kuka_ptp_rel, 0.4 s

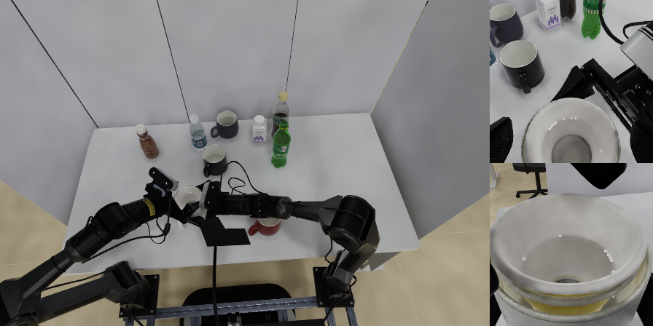R joints 60 94 -51 -44 -26 32, 192 121 169, 20 93 -31, 98 -21 0, 90. L joints -52 48 -47 10 43 -11, 188 124 237, 57 -53 -63, -69 -73 0, 87. Camera -184 -35 975, 54 -1 -84, -4 -100 -1

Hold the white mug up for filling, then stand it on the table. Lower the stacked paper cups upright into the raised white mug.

R: PTP_REL {A1 -0.17, A2 0.27, A3 -0.05, A4 -0.06, A5 -0.08, A6 0.08}
R: GRIP(59.6)
L: PTP_REL {A1 3.70, A2 -4.37, A3 -4.27, A4 2.36, A5 5.54, A6 -1.50}
L: GRIP(88.1)
